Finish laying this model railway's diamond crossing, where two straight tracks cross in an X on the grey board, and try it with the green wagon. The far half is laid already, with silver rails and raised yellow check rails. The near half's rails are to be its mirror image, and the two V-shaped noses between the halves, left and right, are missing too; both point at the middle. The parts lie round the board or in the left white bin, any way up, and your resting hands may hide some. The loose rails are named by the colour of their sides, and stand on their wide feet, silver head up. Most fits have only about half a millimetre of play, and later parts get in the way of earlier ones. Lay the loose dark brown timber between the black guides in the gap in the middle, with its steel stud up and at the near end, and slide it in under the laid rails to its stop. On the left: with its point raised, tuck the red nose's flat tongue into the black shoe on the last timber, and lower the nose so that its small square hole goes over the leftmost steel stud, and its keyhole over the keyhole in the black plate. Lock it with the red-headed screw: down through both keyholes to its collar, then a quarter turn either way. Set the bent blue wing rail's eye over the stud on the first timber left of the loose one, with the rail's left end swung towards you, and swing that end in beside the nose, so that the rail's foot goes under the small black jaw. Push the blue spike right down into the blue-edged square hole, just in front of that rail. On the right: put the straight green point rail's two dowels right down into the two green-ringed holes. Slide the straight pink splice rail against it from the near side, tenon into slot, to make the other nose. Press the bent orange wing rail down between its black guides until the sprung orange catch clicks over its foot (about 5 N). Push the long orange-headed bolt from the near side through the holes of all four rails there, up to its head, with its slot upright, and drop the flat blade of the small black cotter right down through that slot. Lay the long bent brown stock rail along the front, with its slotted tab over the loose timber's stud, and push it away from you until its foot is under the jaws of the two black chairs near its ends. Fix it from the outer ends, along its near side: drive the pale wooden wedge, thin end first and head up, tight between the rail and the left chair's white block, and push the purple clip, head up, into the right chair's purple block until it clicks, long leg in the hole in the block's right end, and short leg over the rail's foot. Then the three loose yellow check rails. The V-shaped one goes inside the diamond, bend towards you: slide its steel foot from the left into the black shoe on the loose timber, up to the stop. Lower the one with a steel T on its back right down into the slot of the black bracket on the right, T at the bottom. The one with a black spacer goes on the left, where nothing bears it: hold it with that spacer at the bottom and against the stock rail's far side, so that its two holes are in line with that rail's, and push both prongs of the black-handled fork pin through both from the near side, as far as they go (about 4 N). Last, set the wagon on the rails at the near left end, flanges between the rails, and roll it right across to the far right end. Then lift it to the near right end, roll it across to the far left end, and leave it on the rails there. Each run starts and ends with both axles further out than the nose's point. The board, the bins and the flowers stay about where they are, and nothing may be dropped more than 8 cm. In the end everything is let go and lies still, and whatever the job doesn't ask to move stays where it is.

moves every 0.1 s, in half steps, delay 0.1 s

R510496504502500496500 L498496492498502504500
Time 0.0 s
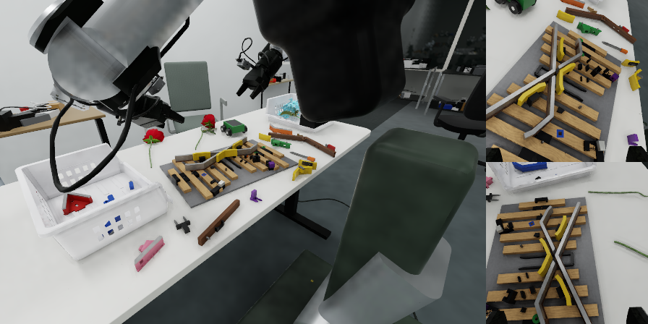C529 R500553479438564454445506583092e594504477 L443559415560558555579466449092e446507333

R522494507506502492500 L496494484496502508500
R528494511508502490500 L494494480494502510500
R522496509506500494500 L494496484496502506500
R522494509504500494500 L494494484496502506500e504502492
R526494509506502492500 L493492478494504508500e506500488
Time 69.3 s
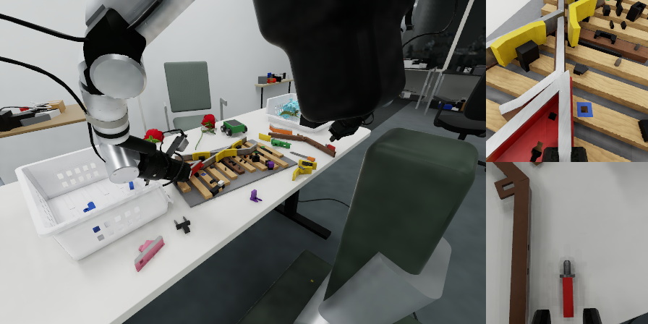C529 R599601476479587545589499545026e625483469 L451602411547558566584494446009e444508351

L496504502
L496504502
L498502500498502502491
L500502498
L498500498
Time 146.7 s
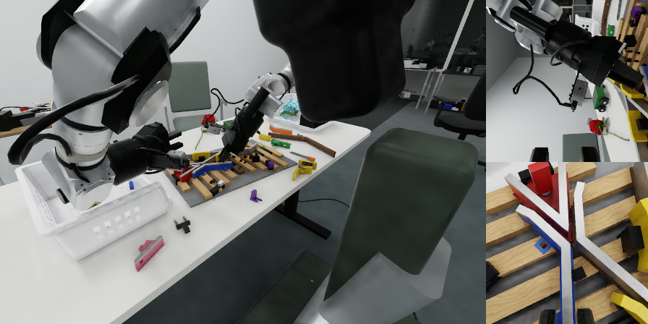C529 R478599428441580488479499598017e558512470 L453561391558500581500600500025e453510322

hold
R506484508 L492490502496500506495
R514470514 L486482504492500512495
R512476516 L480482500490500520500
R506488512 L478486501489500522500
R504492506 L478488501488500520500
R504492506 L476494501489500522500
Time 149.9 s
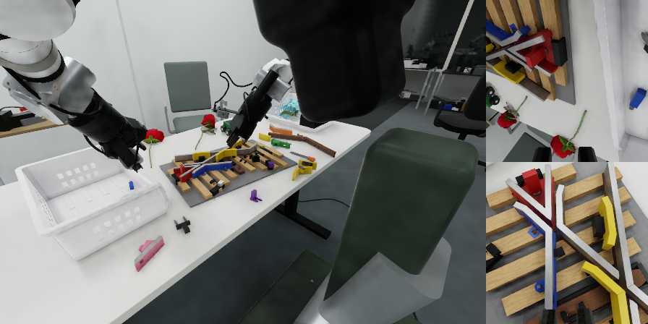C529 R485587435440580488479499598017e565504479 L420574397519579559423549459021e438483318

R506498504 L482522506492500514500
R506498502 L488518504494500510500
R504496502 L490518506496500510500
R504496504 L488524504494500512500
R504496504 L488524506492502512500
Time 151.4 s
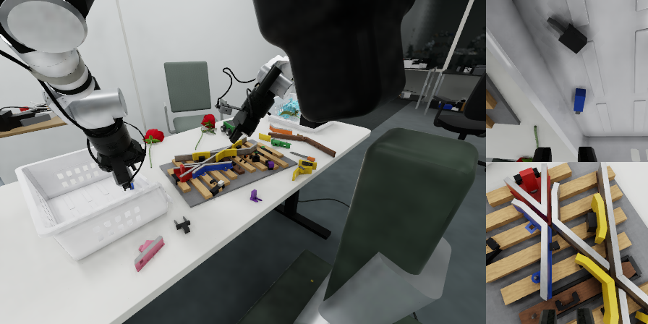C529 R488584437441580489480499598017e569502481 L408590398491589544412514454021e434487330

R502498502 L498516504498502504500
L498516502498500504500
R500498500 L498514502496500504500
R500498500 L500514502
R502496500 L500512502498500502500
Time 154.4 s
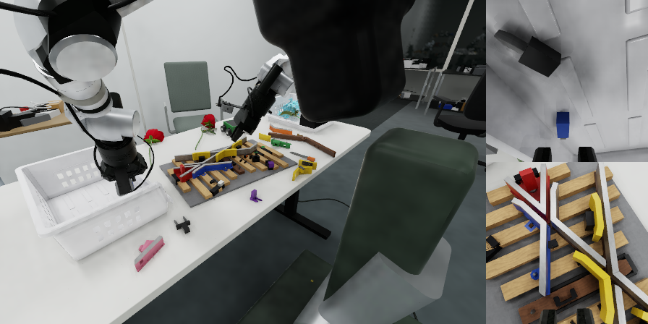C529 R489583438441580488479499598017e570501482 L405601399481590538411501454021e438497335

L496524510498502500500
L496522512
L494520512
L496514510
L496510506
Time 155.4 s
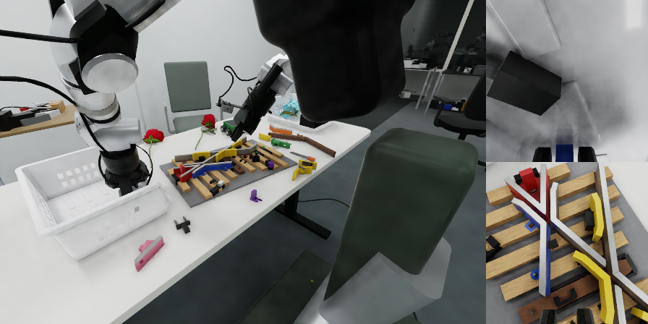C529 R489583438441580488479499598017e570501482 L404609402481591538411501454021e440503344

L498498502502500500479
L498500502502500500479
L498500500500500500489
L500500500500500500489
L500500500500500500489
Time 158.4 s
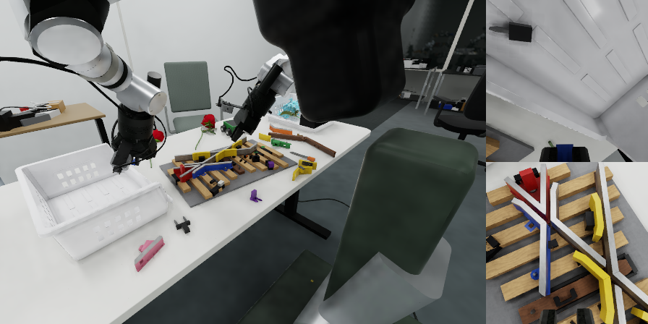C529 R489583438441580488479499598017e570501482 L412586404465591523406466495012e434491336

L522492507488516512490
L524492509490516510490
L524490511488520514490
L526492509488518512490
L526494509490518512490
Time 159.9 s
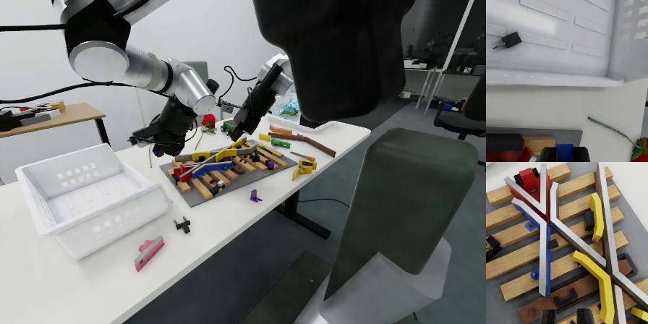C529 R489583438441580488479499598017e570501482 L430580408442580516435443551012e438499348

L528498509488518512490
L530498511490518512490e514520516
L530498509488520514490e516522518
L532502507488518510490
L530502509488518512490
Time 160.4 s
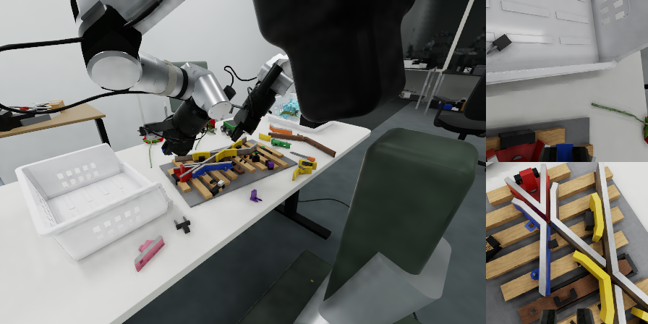C529 R489583438441580488479499598017e570501482 L436579410436574518452443567012e441503353

L528498511488518514490
L528500509490516512490
L526500509490518512490
L528502509488520514490
L524502509488518512490
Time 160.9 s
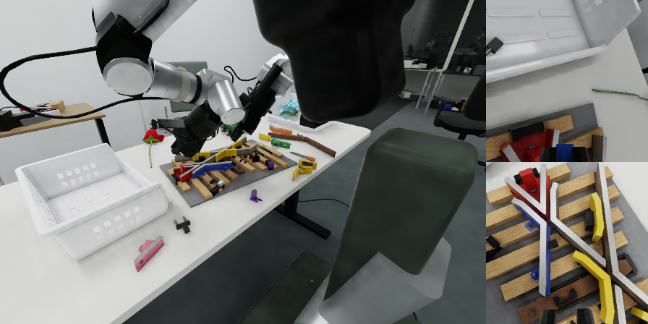C529 R489583438441580488479499598017e570501482 L443579411430568520471446579012e445507359

L526502509488518512490
L526502511488520516490
L526504509490518512490e522520509
L524504509488518512490e522520507
L526508505486518514490
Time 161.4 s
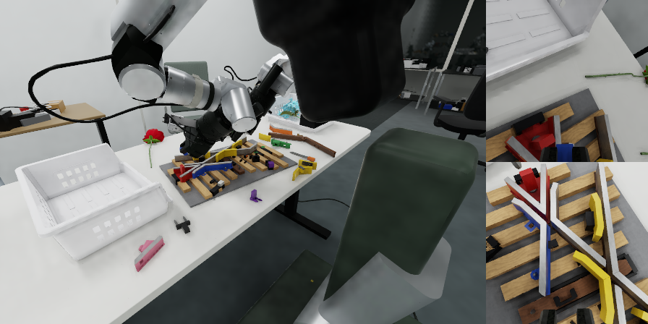C529 R489583438441580488479499598017e570501482 L449580413425562525491453588012e449511363

L524506507490516512490
L524506507490518512490
L524506509486522516490e526522501
L520506508490516512490e524522491
L522510503490514510490
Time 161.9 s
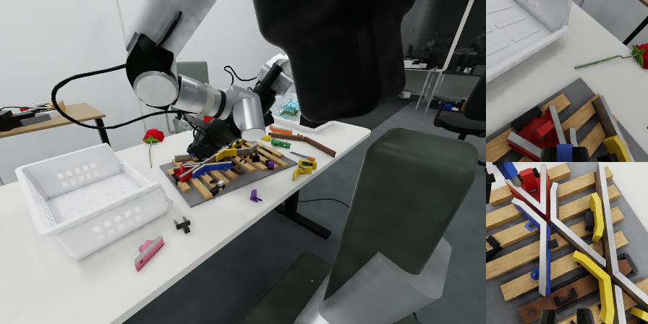C529 R489583438441580488479499598017e570501482 L455582415423555532512464593012e455515365

L524510507484522516490
L520508508490516512490e524520489
L518508508490516512490e526522479
L522518501484520514490
L518512504490514510490
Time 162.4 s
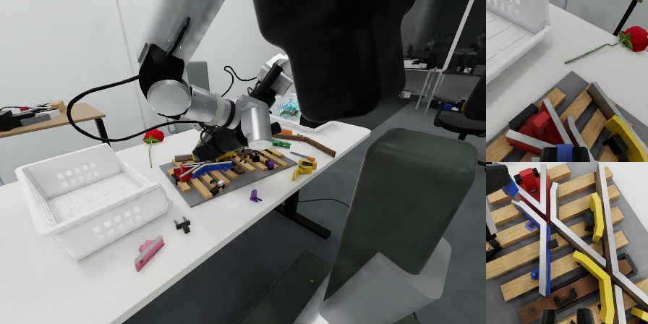C529 R488583438441580488479499598017e570501482 L459584416422549538531478593012e460519364

L516512506490516510490
L516514508488520514490e523518477
L514512508490516512490e523520467
L512518496490510508490
L512516502490514510490
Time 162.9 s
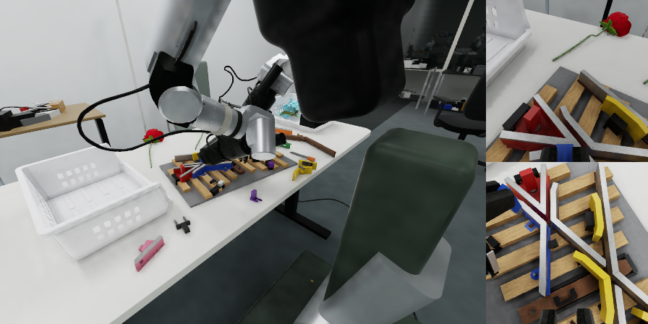C529 R488583438441580488479499598017e570501482 L463587417422545544546491589012e465523361

L512516504490516510490
L510512506494512508490e517512476
L504510506498506504490e519514468
L500516496
L498514498
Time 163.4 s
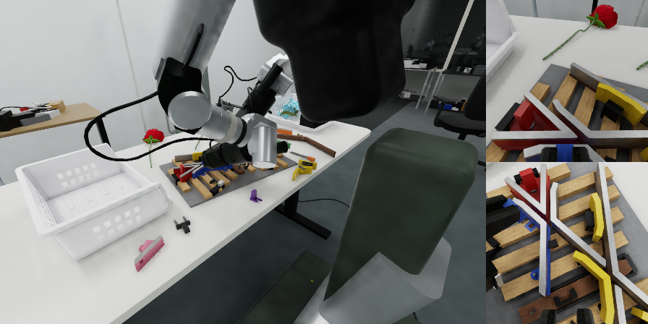C529 R488583438441580488479499598017e570501482 L464591418424542549554500584012e469525358

L500510502
L502510504e514508484
L502510504e514508482
L502510498
L502508502
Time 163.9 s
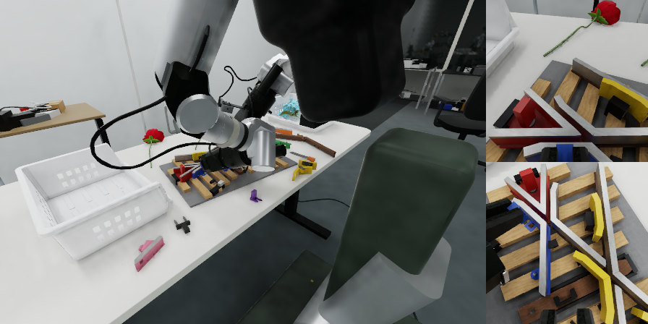C529 R488583438441580488479499598017e570501482 L464593418423542549554500584012e471526356

L502508504
L502508504
L502506504
L502506504e510504490
L502508504e512506488
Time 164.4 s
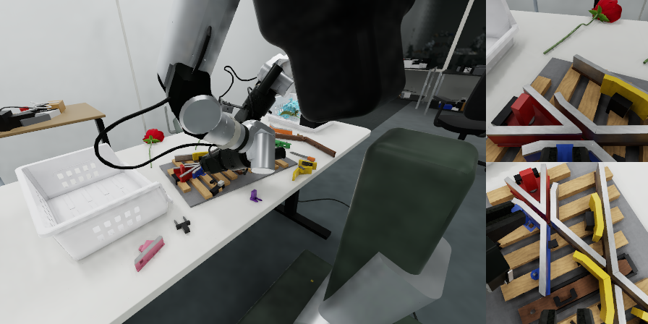C529 R488583438441580488479499598017e570501482 L463595418423542549554500584012e473527356

L500510498
L500508502
L502506504
L504502504
L504500502
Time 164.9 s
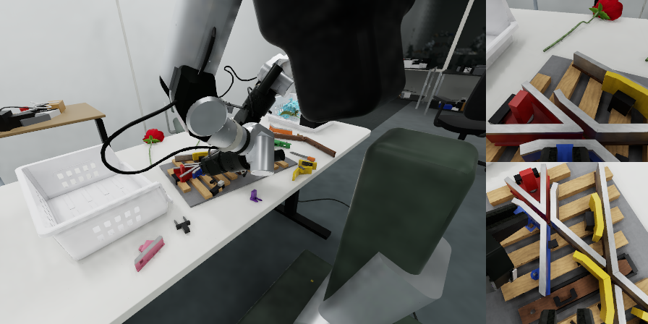C529 R488583438441580488479499598017e570501482 L463597418423542548553500584012e475527355

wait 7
L500502502
L498502504
L496502504
L496504502
L498504502
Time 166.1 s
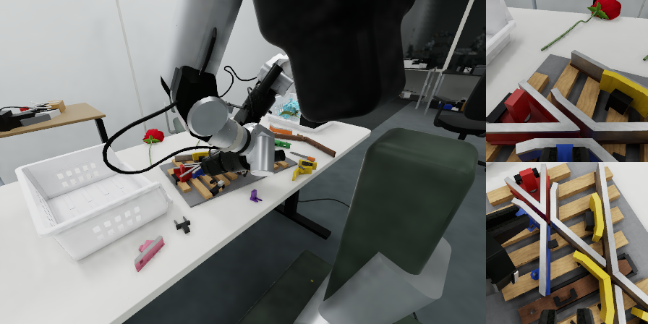C529 R488583438441580488479499598017e570501482 L463598419424542549554500584012e475528355

L498506502
L500506500
L500506500
L500506500
L502508500
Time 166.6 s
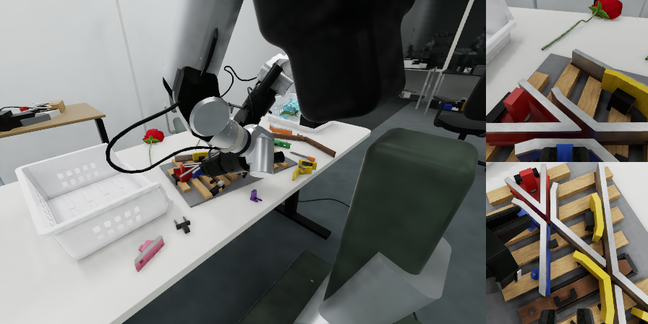C529 R488583438441580488479499598017e570501482 L463599419423542549554500584012e476528355

L502508500
L502508500
L502508500
L502508500
L502506500
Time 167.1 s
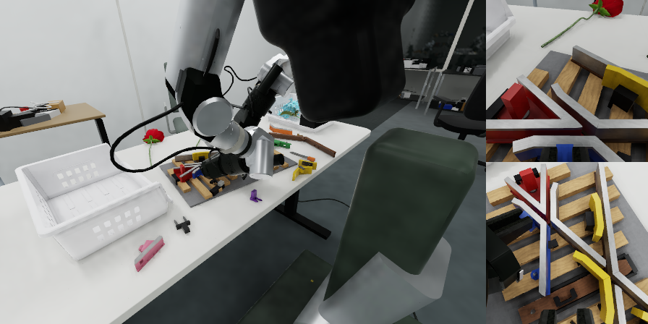C529 R488583438441580488479499598017e570501482 L463600419423542549554500584012e477528356

hold
hold
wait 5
L502504500498502498514
L502504500498502498508
L500502500500500500505
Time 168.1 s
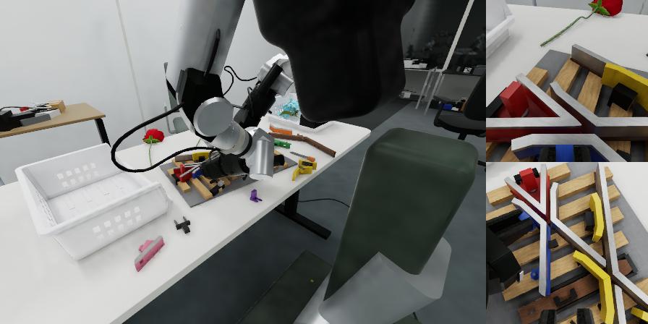C529 R488583438441580488479499598017e570501482 L463601419424542549554500584017e477528356

L496498500
hold
hold
L516480488
L533462475
L528478479
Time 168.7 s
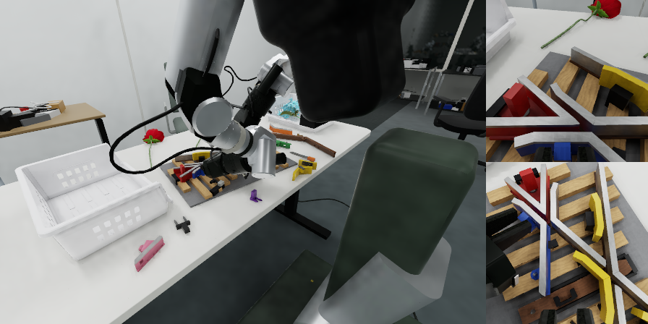C529 R488583438441580488479499598017e570501482 L465598418423542549554500584020e477528355

L508498492
hold
hold
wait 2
R508502508500506500511
R518504514500510500511
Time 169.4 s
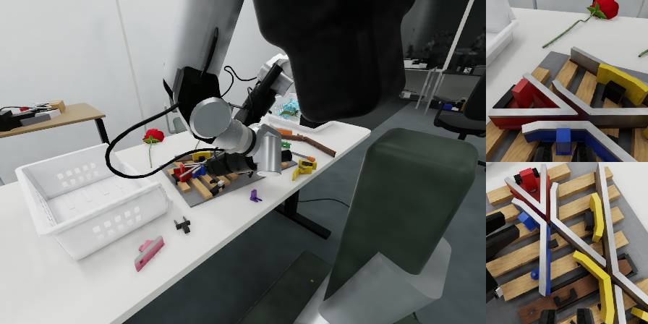C529 R489583439440579489480499598019e570501482 L468596416424542549554500584020e476528353

R526506515500512500506
R518504510500506500500
R518506510500506500500
R520504514500508500500
R528506515498510498500
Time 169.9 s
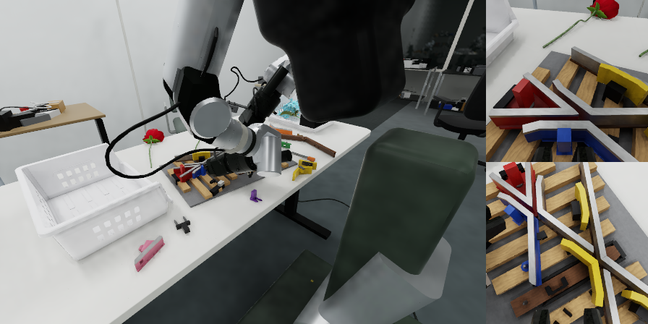C529 R493584442439579494488498599027e576502482 L468596416424542549554500584020e476528353

R526506515500510500500
R526506515500510500500
R526508515500510498500
R524506515500510500500
R524506515500510500500e534506491
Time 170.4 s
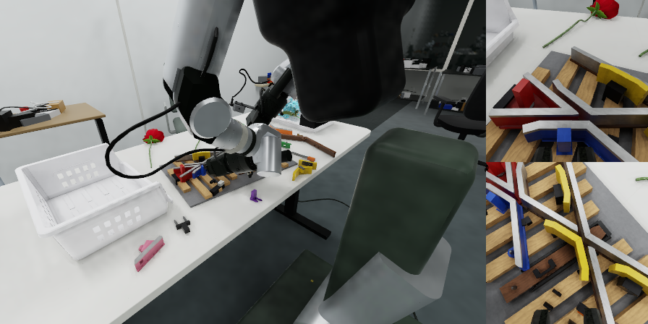C529 R499585446439579499496498600027e583503481 L468596416424542549554500584020e476528353

R526508515500508500500
R528508515500508500500
R528508513498510498500
R526506513498510498500
R524506515500508500500
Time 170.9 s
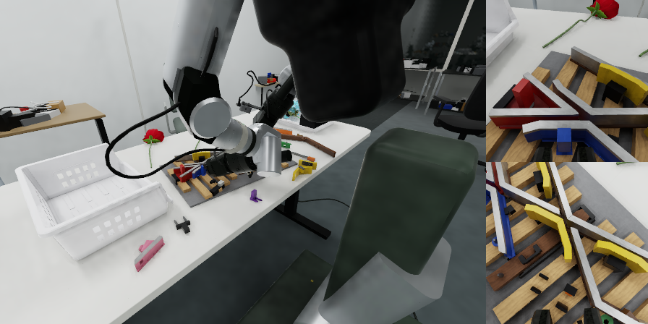C529 R505587450439579504505499600027e590503479 L468596416424542549554500584020e476528353

R524506517500508500500
R526506515500508500500
R526506515500508500500
R526508513500508500500
R524508515500508500500
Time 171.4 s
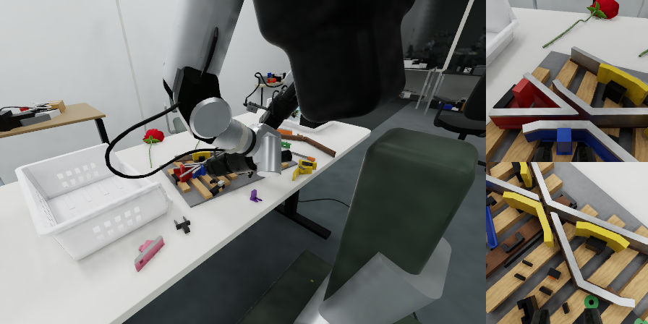C529 R511588454439579508512499599027e596502478 L468596416424542549554500584020e476528353

R526508515498508500500
R526508517500510498500
R526508517500510498500e528500485
R526506515500508500500e528500485
R528510515500508500500
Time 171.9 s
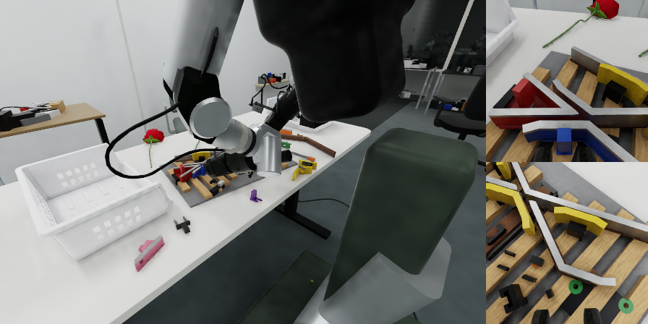C529 R517590458440579513519499598027e602502476 L468596416424542549554500584020e476528353

R528510515500508498500
R526508517500508498500
R526508517500508500500
R528508517500508500500
R528510515500508498500
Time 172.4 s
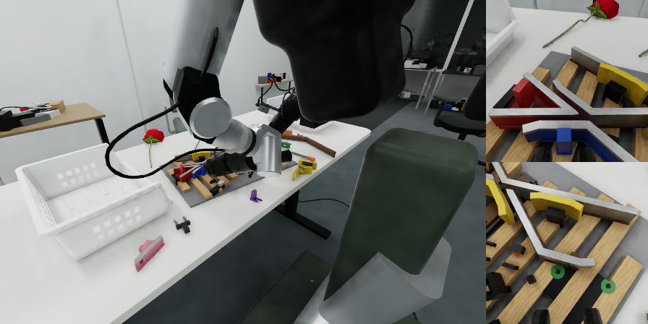C529 R523591462441579517526499596027e607500474 L468596416424542549554500584020e476528353

R526510517500508500500
R526508517500508500500
R528510517500510498500
R526508515500510500500
R526508515502508500500
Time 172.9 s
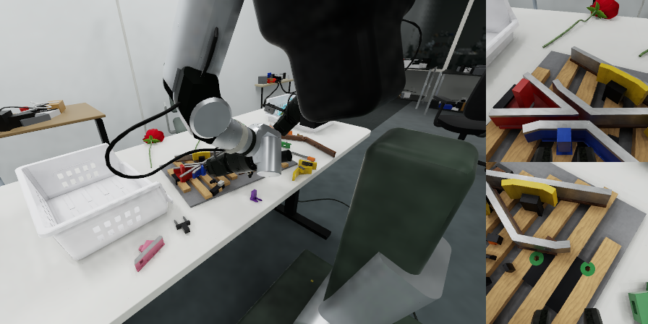C529 R529593467442579521534499594027e611499472 L468596416424542549554500584020e476528353

R528510515500508498500
R526508515500508498500
R526508517500508500500e522498483
R526510517500508500500e522500481
R530512515500510498500
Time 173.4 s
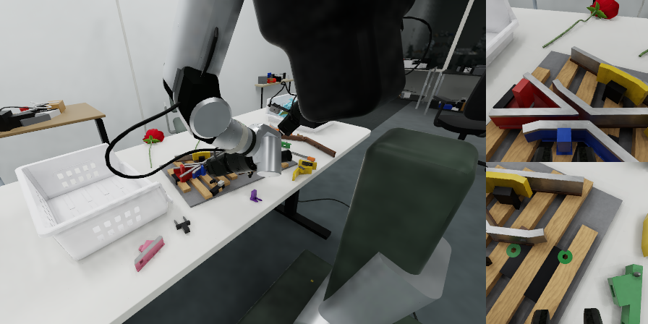C529 R535594471444578526540499591027e615498470 L468596416424542549554500584020e476528353

R526510513500510500500
R524508513500510500500
R524508511498508500500
R522508511500508500500
R518506510500506498500
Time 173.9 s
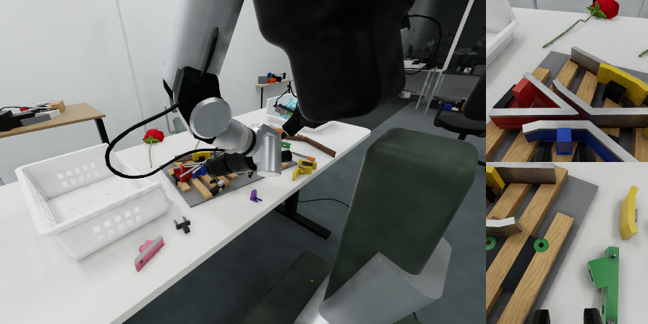C529 R541596475446578530548499588027e618498467 L468596416424542549554500584020e476528353

R516506508500506498500
R514506510500506500500
R516508510500506500500
R514506506500506500500
R512506506
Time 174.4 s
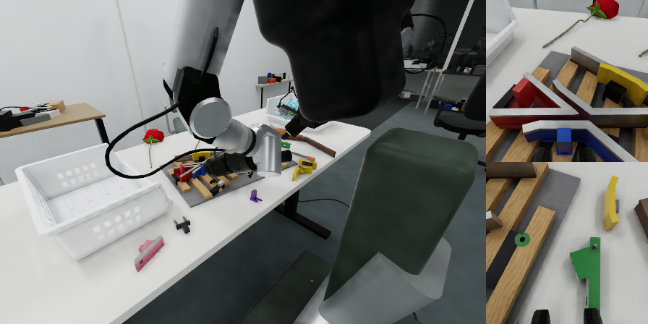C529 R545598477448578533552499585027e620498465 L468596416424542549554500584020e476528353

R510506506500506500500
R510504506
R508504504
R508504504500504500500
R508504504
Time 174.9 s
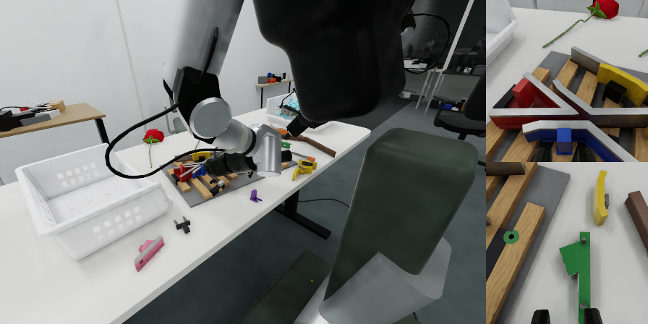C529 R547598479449578535555499584027e621498464 L468596416424542549554500584020e476528353

R508504504500504500500
R508504504
R508504504500504500500
R508504504
R508504504500504500500
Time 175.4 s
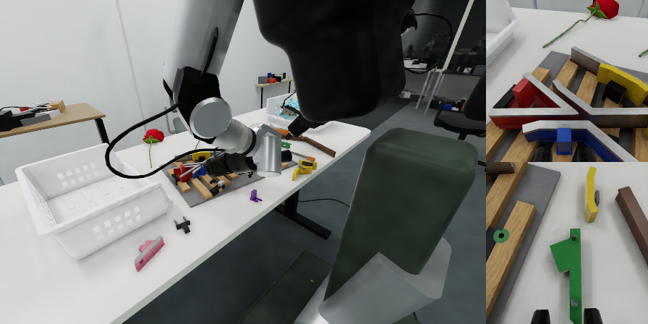C529 R549599480450578537557499582027e621498463 L468596416424542549554500584020e476528353

R508504504
R506504502498504500500
R506504504
R504502502
R504502500e506504490
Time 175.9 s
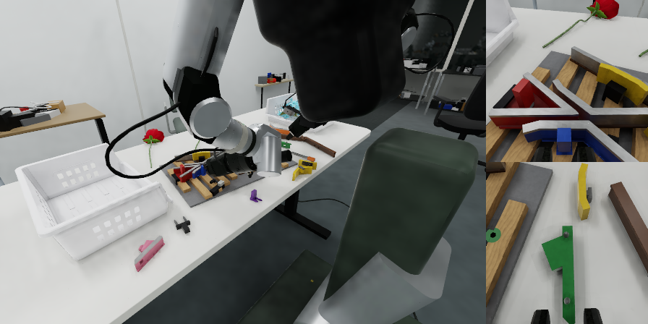C529 R550600481450578537559499580027e622498463 L468596416424542549554500584020e476528353

Re504504490
hold
hold
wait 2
R496510502
R492518506502502498500
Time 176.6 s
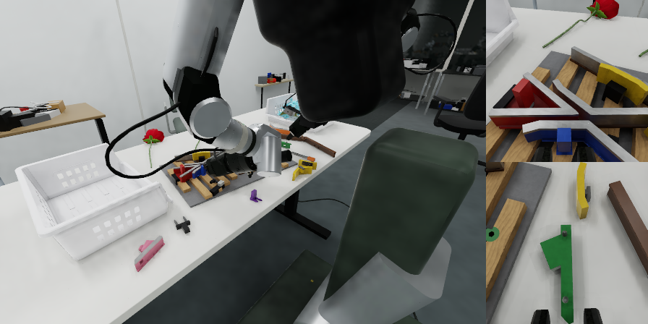C529 R551600481451578537560499580027e622498462 L468596416424542549554500584020e476528353

R488520508
R486520508
R486520508
R484518508
R488512506
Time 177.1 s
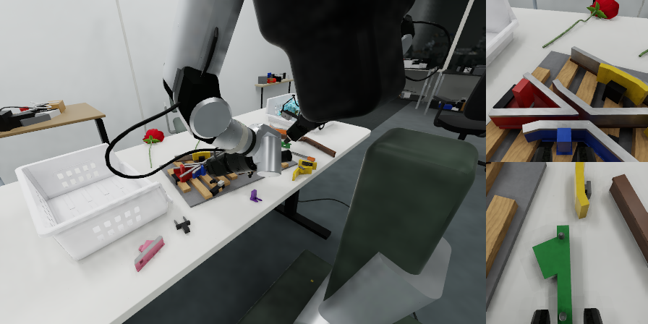C529 R549605483452579539560498580027e619503461 L468596416424542549554500584020e476528353

R490508504
R492510504
R492508504
R494506502
R496502502
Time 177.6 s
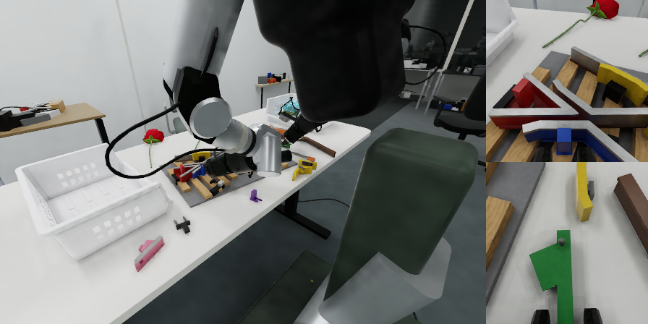C529 R547608484452579539560498580027e617505461 L468596416424542549554500584020e476528353

hold
R498500500500498500473
R498500500500498498473
R500500502500500498487
R500500502500500500489
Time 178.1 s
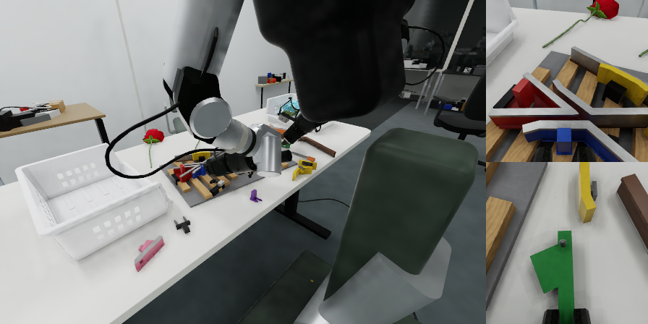C529 R546608484452579538560498580012e616505461 L468596416424542549554500584020e476528353

R502500500500500500489
R502500500500500500489
R500490500
R500482500
R500466502
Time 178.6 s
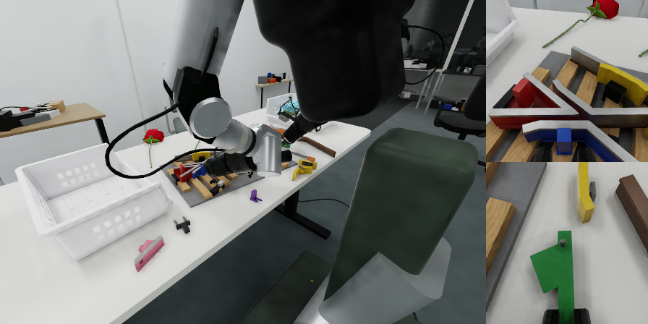C529 R546607484452579538560498580012e617504462 L468596416424542549554500584020e476528353

R500454500
R500468500
R502490500
hold
hold
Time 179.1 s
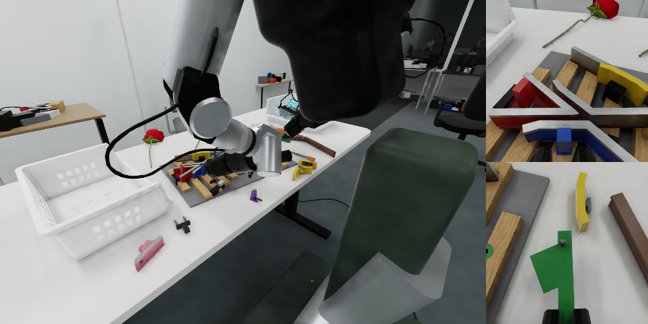C529 R546601484452579538560498580012e619500464 L468596416424542549554500584020e476528353

hold
hold
R490494492496498502490 L504496504502500496510
R482488484492498504490 L506492506502502492510
R478486485490498504490 L508490508502502490506
R484490490492498502490 L502492506502500492500
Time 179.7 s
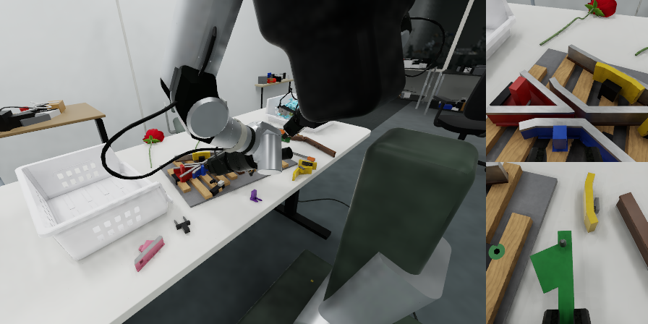C529 R545599482450580535560502580012e618499465 L469595416426545550554497584028e475528352

R482490490492498504490 L506490510504500490500
R480488484492498504490 L510486514504502486500e486496482
R478486483490500504490 L512482516504504482500e484494480
R478486485490500504490 L512484510506502482500
R476486485492498504490 L512482510506502484500
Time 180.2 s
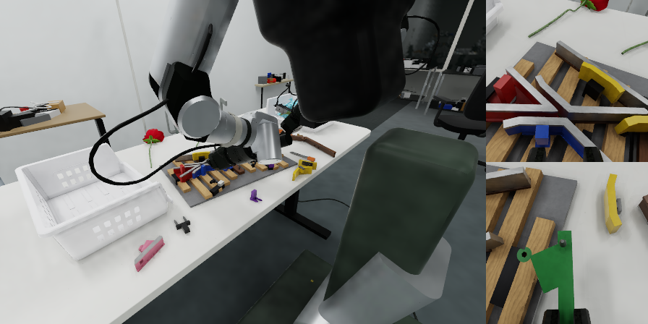C529 R540597478448581528559511580012e617497468 L472592419433552553555488582029e471526349

R476486483492498504490 L514482512504502484500
R476486483490498504490 L512480514504502484500
R478486483490498504490 L512478514504502484500
R486490490494498504490 L506486508504502490500
R484492490494498502490 L506488510504502490500
